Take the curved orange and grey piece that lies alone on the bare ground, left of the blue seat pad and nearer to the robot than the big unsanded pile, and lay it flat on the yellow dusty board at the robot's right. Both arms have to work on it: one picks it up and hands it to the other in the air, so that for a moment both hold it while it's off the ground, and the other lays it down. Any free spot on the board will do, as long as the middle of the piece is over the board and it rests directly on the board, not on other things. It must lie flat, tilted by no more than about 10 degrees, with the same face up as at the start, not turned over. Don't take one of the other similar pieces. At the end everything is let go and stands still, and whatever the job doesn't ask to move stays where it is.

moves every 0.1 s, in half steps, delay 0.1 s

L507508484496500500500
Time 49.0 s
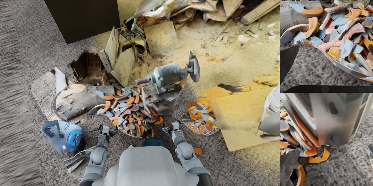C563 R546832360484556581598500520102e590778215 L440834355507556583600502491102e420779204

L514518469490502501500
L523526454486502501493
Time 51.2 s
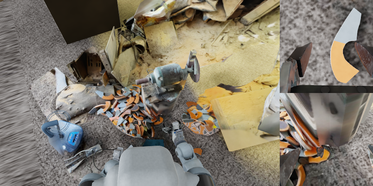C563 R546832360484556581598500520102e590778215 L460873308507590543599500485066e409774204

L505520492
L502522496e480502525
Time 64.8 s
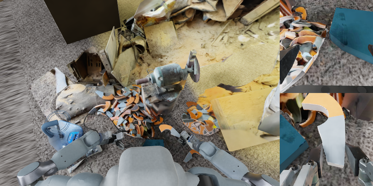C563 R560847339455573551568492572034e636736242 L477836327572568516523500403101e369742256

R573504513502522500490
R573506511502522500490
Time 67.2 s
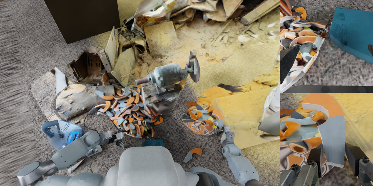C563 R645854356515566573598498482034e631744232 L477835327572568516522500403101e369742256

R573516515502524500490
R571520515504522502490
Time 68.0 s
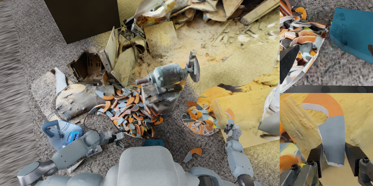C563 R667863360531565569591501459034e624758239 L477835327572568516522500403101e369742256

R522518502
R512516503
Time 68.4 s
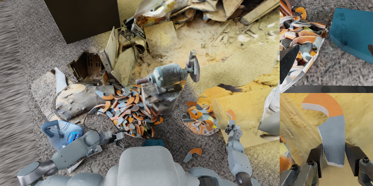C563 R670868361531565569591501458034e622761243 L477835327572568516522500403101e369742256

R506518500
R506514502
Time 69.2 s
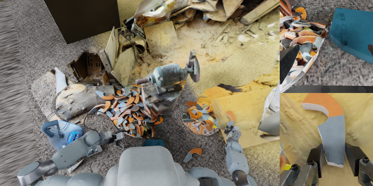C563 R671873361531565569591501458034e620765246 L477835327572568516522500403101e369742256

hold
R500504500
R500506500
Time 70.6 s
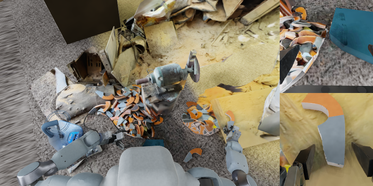C563 R671873361531565569591501458059e619765246 L477835327572568516522500403101e369742256

hold
hold
R500478498500500500511
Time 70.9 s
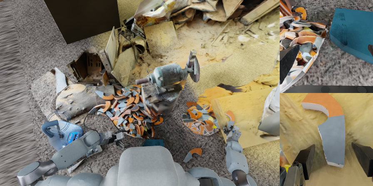C563 R671873361531565569591501458060e620765246 L477835327572568516522500403101e369742256

R498458496500500500511
R493438487502500500523
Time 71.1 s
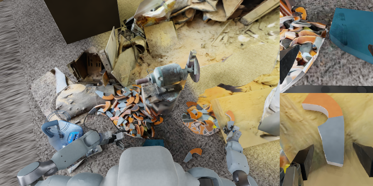C563 R671871361532565569591500458066e621763244 L477835327572568516522500403101e369742256

R486432479502498500517
R478434466500498500526
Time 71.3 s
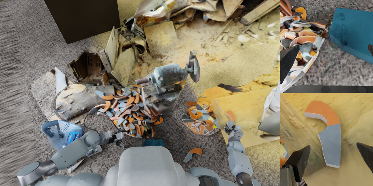C563 R671864359532565569590501457079e624758240 L477835327572568516522500403101e369742256

R475438460500498500519
R480466474500498500512
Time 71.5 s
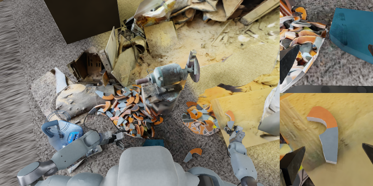C563 R669857355532565569590501457093e627753235 L477835327572568516522500403101e369742256

R491490491
hold
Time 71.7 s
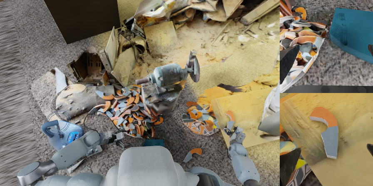C563 R668855353531565569591501458101e628749232 L477835327572568516522500403101e369742256

hold
hold
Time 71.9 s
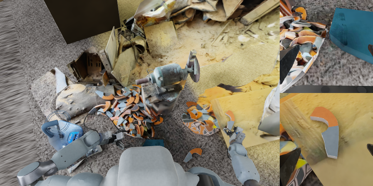C563 R668855353532565569591501458101e628749232 L477835327572568516522500403101e369742256

hold
hold
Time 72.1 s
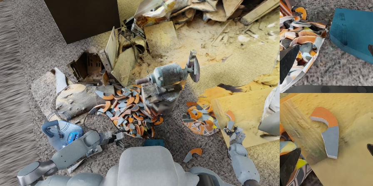C563 R668855353532565569591501458101e628749232 L477835327572568516522500403101e369742256

hold
hold
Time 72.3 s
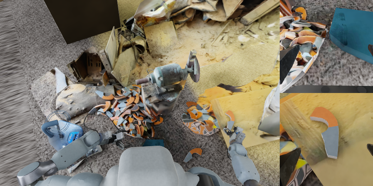C563 R668855353532565569591501458101e628749232 L477835327572568516522500403101e369742256

hold
hold
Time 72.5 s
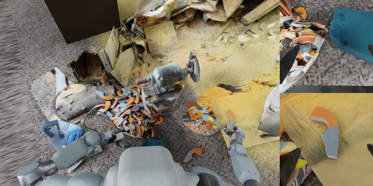C563 R668855353532565569591501458101e628749232 L477835327572568516522500403101e369742256

hold
hold
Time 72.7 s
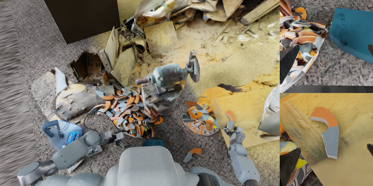C563 R668855353532565569591501458101e628749232 L477835327572568516522500403101e369742256

hold
hold
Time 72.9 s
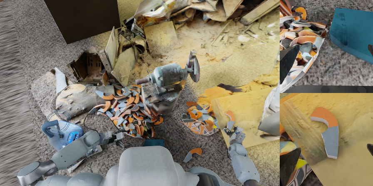C563 R668855353532565569591501458101e628749232 L477835327572568516522500403101e369742256

done
